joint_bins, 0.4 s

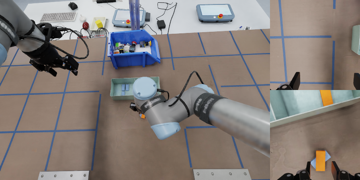R joints 117 -72 118 -136 -91 42, 391 -30 47, 0 1 -100, -28 -96 -1, 40. L joints -84 -92 -100 -79 90 7, 509 294 275, 0 0 -100, -2 -100 0, 89. Camera 226 -14 696, 42 4 -91, -2 -100 -5

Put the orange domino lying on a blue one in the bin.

128 128 128 128 128 128 114 128 128 128 128 128 128 254
